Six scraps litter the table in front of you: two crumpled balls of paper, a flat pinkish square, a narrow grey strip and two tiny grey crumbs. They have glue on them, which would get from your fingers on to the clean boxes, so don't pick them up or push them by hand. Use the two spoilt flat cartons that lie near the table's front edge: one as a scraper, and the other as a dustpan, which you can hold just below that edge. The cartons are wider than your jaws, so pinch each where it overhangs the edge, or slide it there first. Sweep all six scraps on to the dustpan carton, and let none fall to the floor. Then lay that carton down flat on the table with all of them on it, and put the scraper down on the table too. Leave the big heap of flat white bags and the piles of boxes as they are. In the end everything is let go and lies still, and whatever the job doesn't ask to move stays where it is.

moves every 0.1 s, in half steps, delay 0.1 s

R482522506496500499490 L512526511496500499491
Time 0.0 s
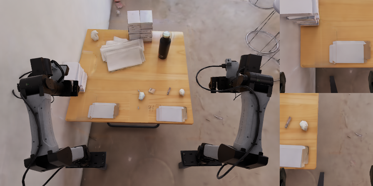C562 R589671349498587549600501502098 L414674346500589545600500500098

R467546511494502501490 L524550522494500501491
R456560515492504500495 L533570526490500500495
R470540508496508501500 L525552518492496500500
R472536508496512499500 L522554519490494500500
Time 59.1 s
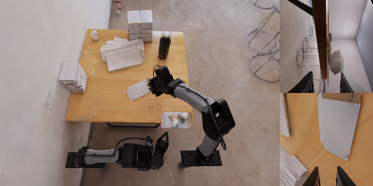C562 R509718375453577544539563433021 L535748314540503592499400504033

hold
hold
hold
hold
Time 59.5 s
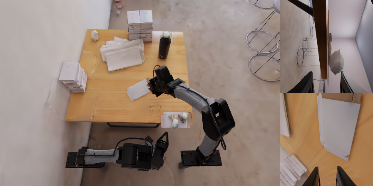C562 R509718375453577544539563433021 L535748314540503592499400504033

hold
hold
hold
hold
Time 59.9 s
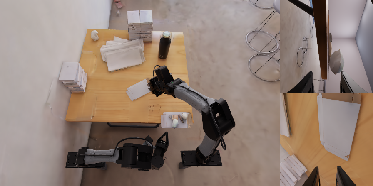C562 R509718375453577544539563433021 L535748314540503592499400504033

hold
hold
hold
hold
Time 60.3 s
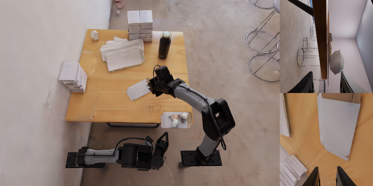C562 R509718375453577544539563433021 L535748314540503592499400504033

done
